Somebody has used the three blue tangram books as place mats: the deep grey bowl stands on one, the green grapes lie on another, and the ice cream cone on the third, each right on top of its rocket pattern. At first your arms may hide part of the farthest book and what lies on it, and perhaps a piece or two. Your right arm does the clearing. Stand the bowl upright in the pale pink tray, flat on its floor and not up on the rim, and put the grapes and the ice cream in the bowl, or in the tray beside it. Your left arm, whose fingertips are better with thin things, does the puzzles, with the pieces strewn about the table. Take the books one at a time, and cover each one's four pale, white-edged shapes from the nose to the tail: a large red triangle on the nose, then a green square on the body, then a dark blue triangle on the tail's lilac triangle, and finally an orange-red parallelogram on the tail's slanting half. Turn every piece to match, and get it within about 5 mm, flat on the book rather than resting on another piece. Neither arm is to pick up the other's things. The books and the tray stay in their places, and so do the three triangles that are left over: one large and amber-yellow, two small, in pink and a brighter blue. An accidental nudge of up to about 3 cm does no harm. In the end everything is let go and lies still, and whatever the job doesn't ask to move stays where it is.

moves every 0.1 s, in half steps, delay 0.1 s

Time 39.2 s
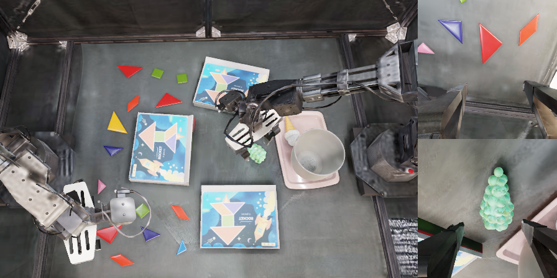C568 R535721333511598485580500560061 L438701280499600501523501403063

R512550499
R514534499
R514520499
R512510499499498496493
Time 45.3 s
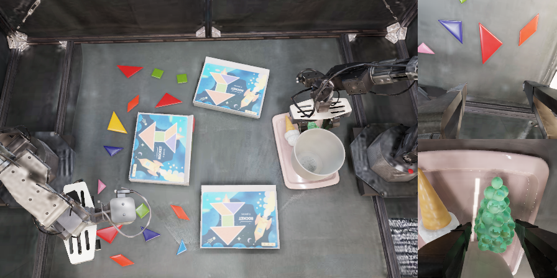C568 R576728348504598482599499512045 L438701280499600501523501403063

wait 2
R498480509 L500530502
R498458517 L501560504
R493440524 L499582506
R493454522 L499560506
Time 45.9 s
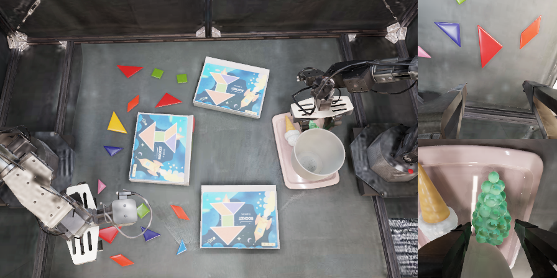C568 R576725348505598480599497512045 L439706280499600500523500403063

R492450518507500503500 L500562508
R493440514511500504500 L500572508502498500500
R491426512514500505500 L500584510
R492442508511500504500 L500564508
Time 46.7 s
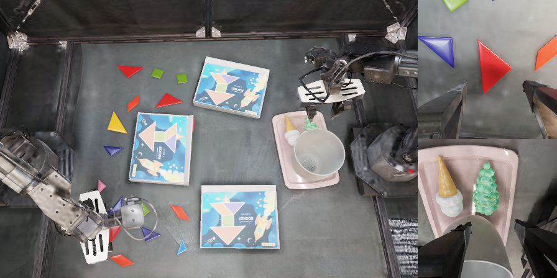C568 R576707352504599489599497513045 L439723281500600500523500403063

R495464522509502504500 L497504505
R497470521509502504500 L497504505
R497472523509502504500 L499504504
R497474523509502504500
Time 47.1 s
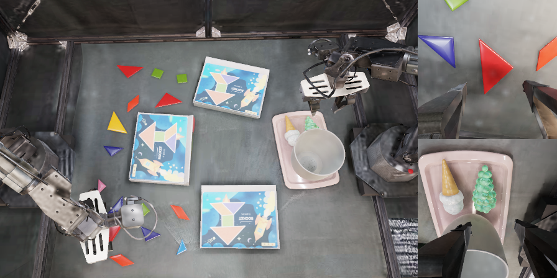C568 R577703354504600492599497513045 L439724282500600501523501403063

R495476524509502504500
R497476521509502502500
R495476522507502504500
R496478519507502504500
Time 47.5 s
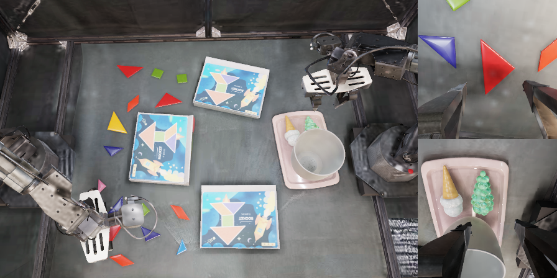C568 R577700356503600496599497512045 L439724282500600501524501403063

R495484515505502503500
R494486512
R494488512
R494490512
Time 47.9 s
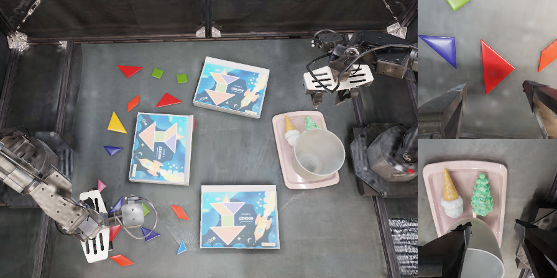C568 R577699357503600497599497512045 L439724282500600501524501403063

R493490512
R494490510
R496494507
R497496505
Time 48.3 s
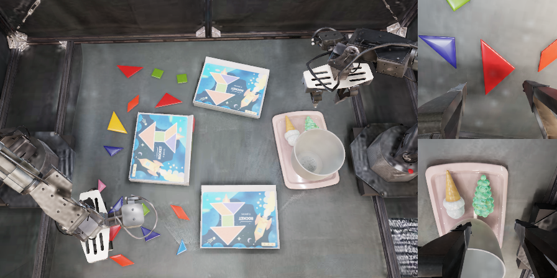C568 R577698358502600497599498512045 L439724282500600501524501403063

R499498502
hold
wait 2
L505508495500498502500
L514516489500496500500
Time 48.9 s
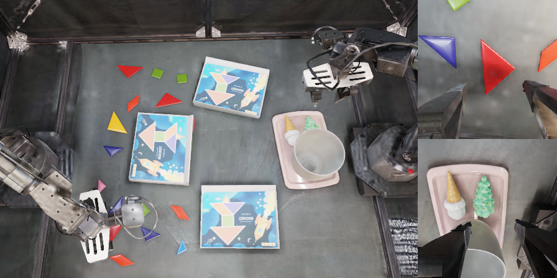C568 R576698358502600498599498512045 L439724282499600501524501403063

L512522489
L514520489
L508516492
L505512495
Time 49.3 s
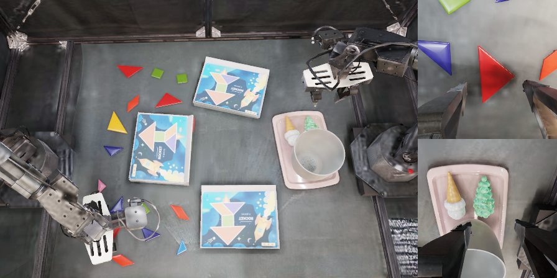C568 R576698358502600498599498512045 L440728281499600501525502403063

L503510497
L501510498
L502510500
L500510500
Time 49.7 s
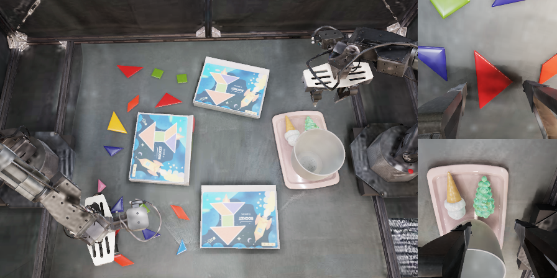C568 R576698358502600498599498512045 L440730281499600501525501403063

L498510500
L500510500
L498510500
L498510500
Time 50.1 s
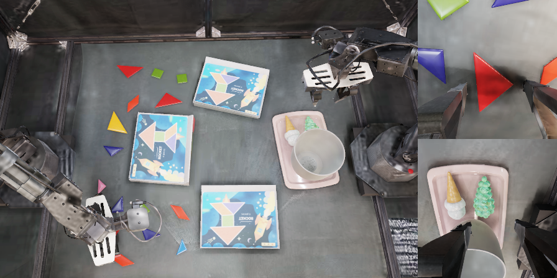C568 R576698358502600498599498512045 L441731280500600500525500403062

L499510502
L499508502
L499508502
L499508502
L497508503
L497508503
L497508503
L497508503
L497508503
L497508503
L499508502
L499508502
L497508503
L497504503
L497500503
L495502505
L495504505
L497504505500500502492
L497504505500500502492
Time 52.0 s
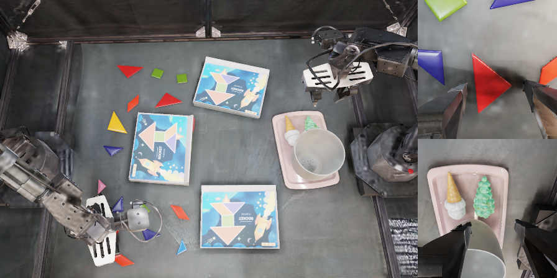C568 R576698358502600498599498512045 L441731280500600500526500403061

L497504505500500502484
L496504507502500501484
L497504505502500501484
L497504505500500502484
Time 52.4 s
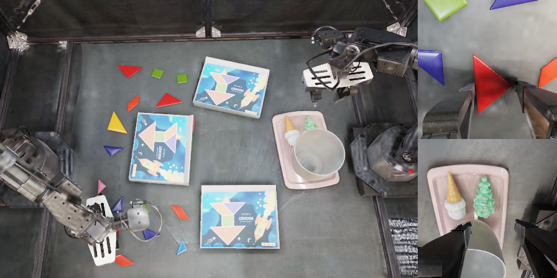C568 R576698358502600498599498512045 L441731280500600500526500403042

L497502503500500502484
L497502503500500502484
L497504503502500501492
L497504503502500501492
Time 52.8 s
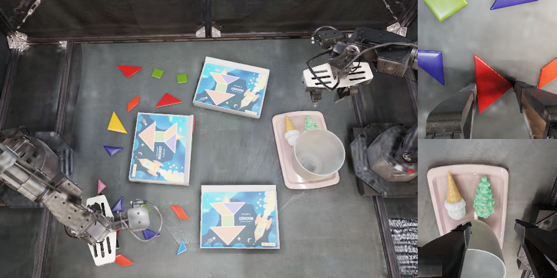C568 R576698358502600498599498512045 L441731280500600499526499403040

L498498500500500502492
L498492500
L498474500
L502454500
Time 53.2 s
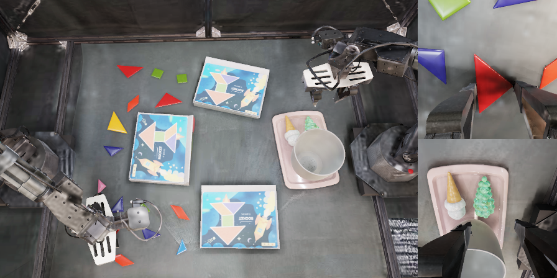C568 R576698358502600498599498512045 L440731282498600501526502404040

L523420493495504497490
L544394486490508494490
L568414484488508494490
L583444485488506494490
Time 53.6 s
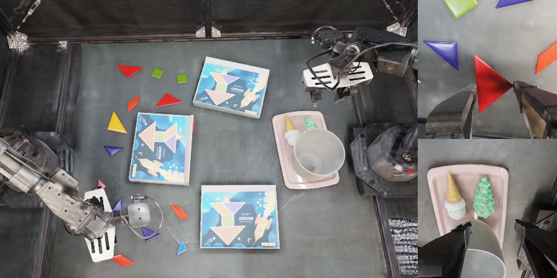C568 R576698358502600498599498512045 L442720282496600501523502403040

L593466486488504494490
L567478487492502494490
L569480486492502494490
L578482484492506494490
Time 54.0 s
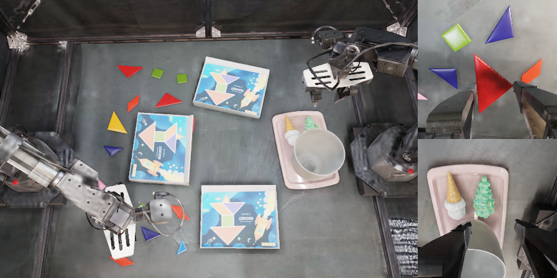C568 R576698358502600498599498512045 L455716282497600497520498402040

L595480486490506494490
L571480490492502494490
L571480490492502494490
L581478485490506494490
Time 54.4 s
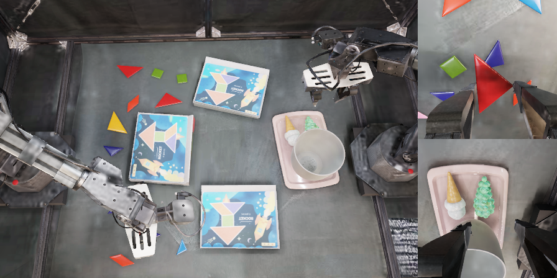C568 R576698358502600498599498512045 L466716282497600495518496402040

L595478486490506494490
L571480490492502494490
L571478488492504494490
L581476485492506492490
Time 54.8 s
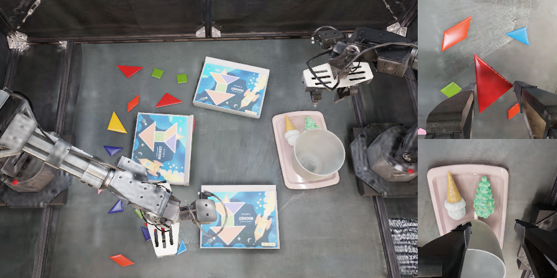C568 R576698358502600498599498512045 L477716282496600493515493401040

L595474486490506492490
L571474490492504492490
L573474489492504492490
L583472487492506492490
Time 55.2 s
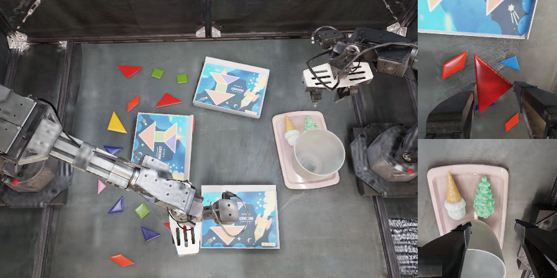C568 R576698358502600498599498512045 L489716282496599490512490401040

L596470488492506492490
L571470490494504491490
L571472488492504492490
L573470487491504490490
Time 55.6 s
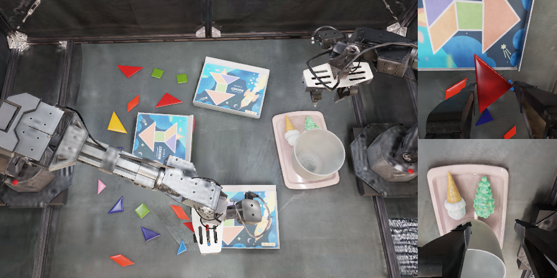C568 R576698358502600498599498512045 L500716282495599488510488401040

L575472487491504490490
L568470490491504490490
L553468488493504489490
L540476487493504489490
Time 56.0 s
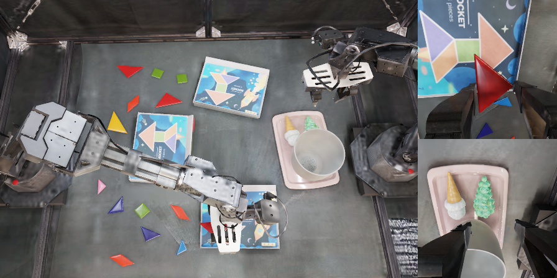C568 R576698358502600498599498512045 L509717282495599486507486401040

L532482486493504489490
L526484488494504491490
L526484488493504489490
L526482488493502489490
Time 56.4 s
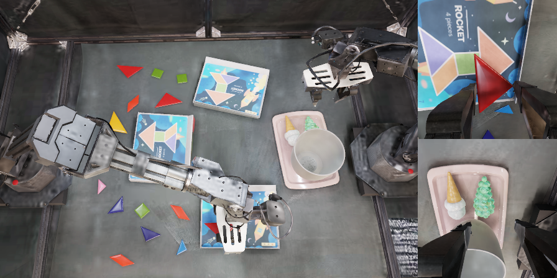C568 R576698358502600498599498512045 L512719282495599485506485401040

L526482488493502489490
L526482488493502489490
L524478488493504489490
L522470487493502489490
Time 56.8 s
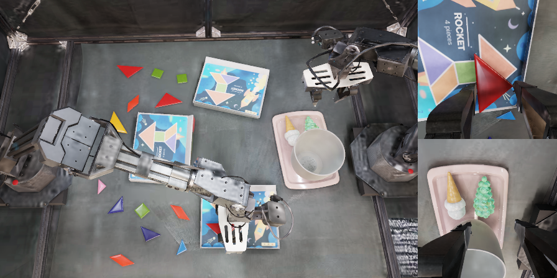C568 R576698358502600498599498512045 L513723282494598483504484401040

L522466487495502489490
L522464487495500489490
L522464487495500489490
L518464488495500489490
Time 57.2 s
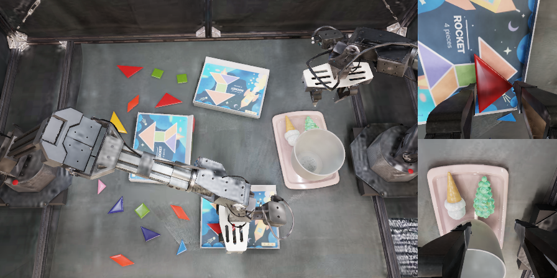C568 R576698358502600498599498512045 L513722281495598483504483402040

L514470489496502491490
L510474491498500492490
L507474494499500494490
L505482497
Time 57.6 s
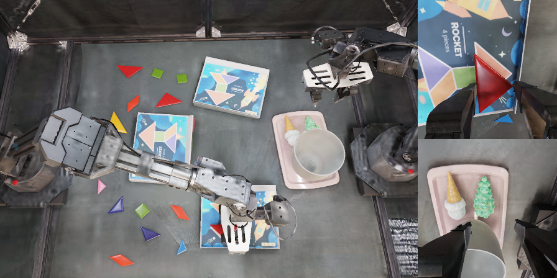C568 R576698358502600498599498512045 L515720281498598482504482402040

L501490496
L500496498
hold
hold
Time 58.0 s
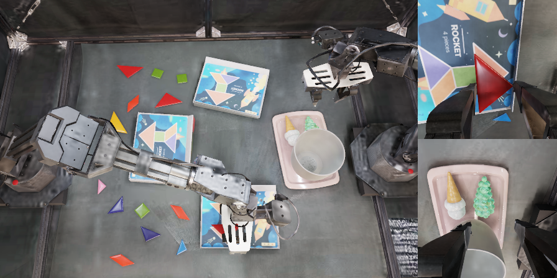C568 R576698358502600498599498512045 L516718280499598481503481402040

hold
L498502499
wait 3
L499506496
L500512498
L501514498
L500520498
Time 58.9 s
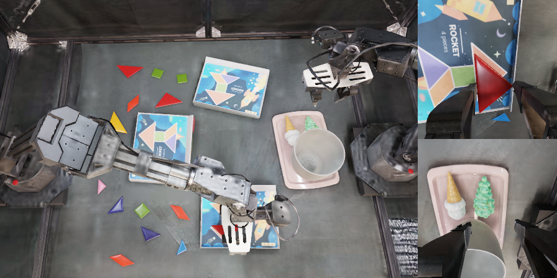C568 R576698358502600498599498512045 L516718280500598481503481402040

L499524496
L500528498
L495530497
L495536497
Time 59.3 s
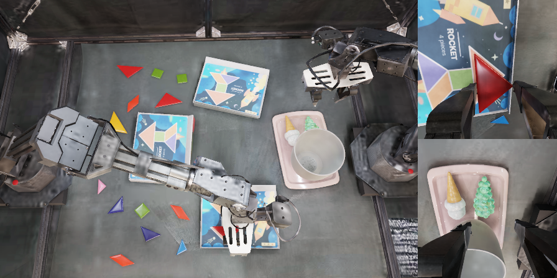C568 R576698358502600498599498512045 L517718279501598481503481402040

L494538499
L492540500
L492536502501500506490
L490532502501500506490
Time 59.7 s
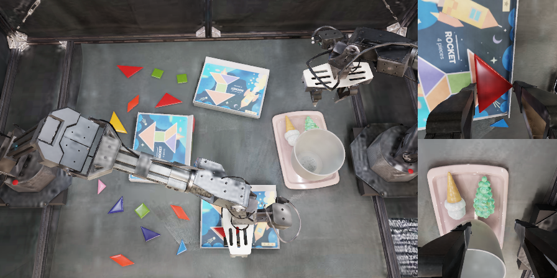C568 R576698358502600498599498512045 L517720279502598481503481402040

L490532502501500506490
L490530502501500506490
L492528502501500506490
L492522502
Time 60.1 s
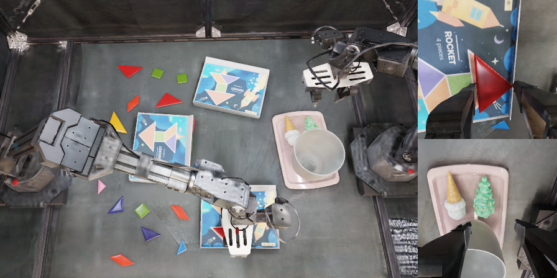C568 R576698358502600498599498512045 L516722279501598481503481402040

L494514501
L498506500
L500504500
hold
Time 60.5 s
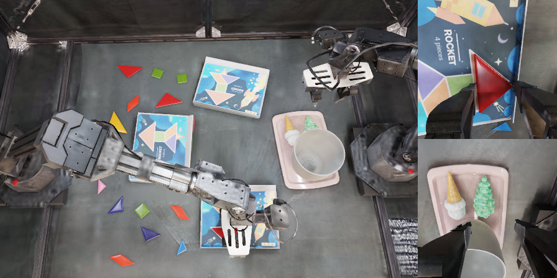C568 R576698358502600498599498512045 L516723279500598481504481402040

hold
hold
L500500502
L501500504
L501500504
L501500504
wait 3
L501500504
L501500504
hold
L499500502500500500514
L499500502500500500508
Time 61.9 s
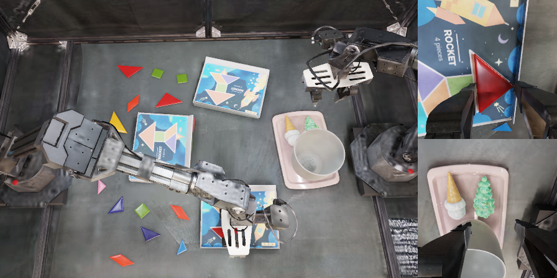C568 R576698358502600498599498512045 L516724279499598481503481402041

hold
L502496501
L502496501
L500496502
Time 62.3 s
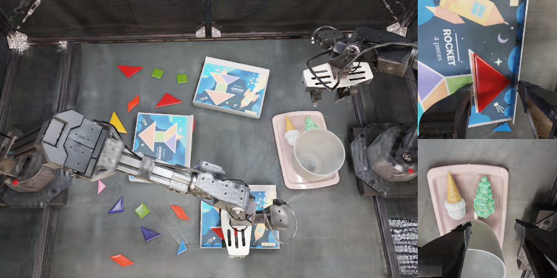C568 R576698358502600498599498512045 L516724279499598481503481402048

L502492501
L504486501
L499466502
L497448503
L473442508503512495500
L452444515504524491500
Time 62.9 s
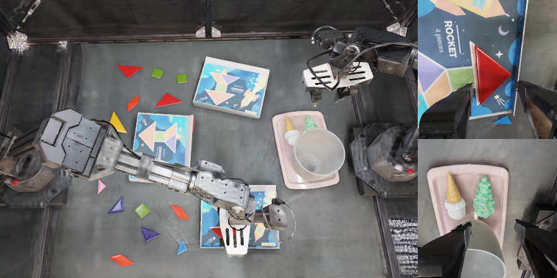C568 R576698358502600498599498512045 L513720280498598482501482402048

L446460515504526493500
L438476516504526493500
L427486515506528492500
L425490513507530494500
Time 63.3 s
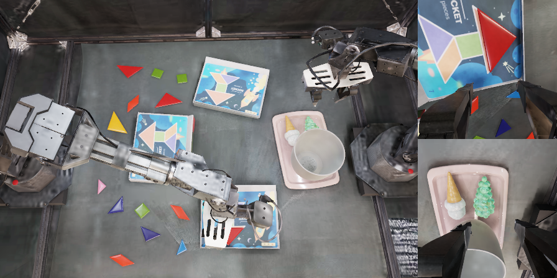C568 R576698358502600498599498512045 L502716285498599486485486402048

L423492512505532495504
L419496515505532497500
L424496516507530494500
L421498514507530496500
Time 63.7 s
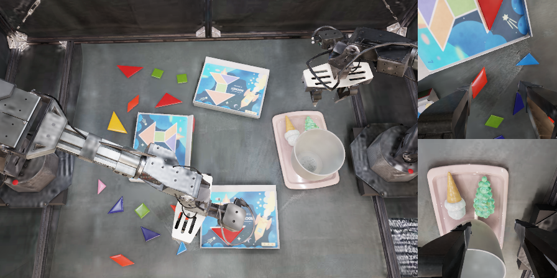C568 R576698358502600498599498512045 L489715289499599490466490406051

L419500515507530496500
L421502514506530499500
L422504516506530499500
L418508519506530499500
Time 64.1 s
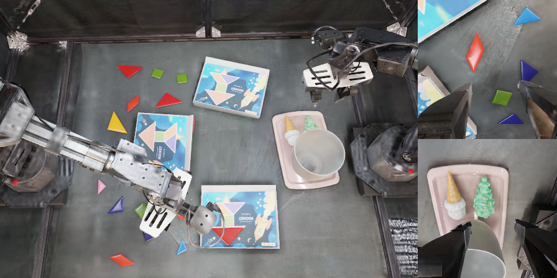C568 R576698358502600498599498512045 L477715292499600494451494413051

L420508517508530498500
L437526511506528501500
L452540507506526501500
L466544506507522503500
